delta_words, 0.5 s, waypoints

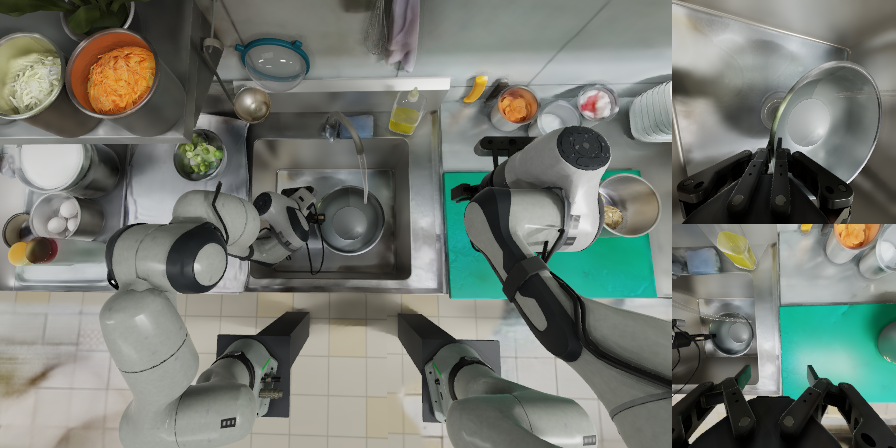R 304 777 154, -1 100 0, 100 1 -1, 88. L -121 1177 154, 36 93 -2, 93 -36 2, 9. Camera 1018, -5 99 12, 100 5 0

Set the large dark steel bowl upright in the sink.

R close 1 L right 8 down 46 away 13 tipaway 2 cw 1 tipright 1 close 9
